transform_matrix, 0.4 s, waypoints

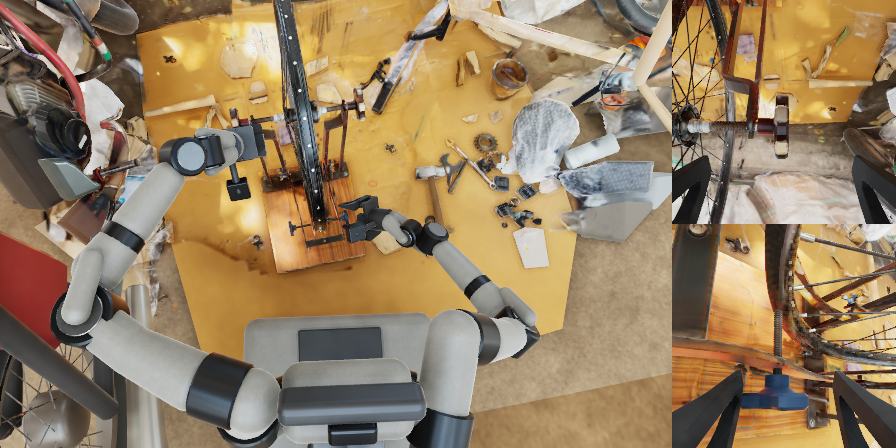R 451 -20 176, 30 80 -52, 75 14 64, 57. L 523 223 446, 52 8 -85, -17 99 -1, 89. Camera 23 24 1359, 32 -2 -95, -2 -100 1
right matrix: -0.588 0.752 0.298 0.451 0.586 0.141 0.798 -0.020 0.558 0.644 -0.523 0.176; gripper: 0.057
left matrix: -0.837 -0.170 0.521 0.523 -0.150 0.985 0.081 0.223 -0.527 -0.011 -0.850 0.446; gripper: 0.089

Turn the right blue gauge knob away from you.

right matrix: -0.497 0.839 0.223 0.450 0.600 0.146 0.787 -0.025 0.627 0.525 -0.575 0.172; gripper: 0.030
left gripper: 0.090
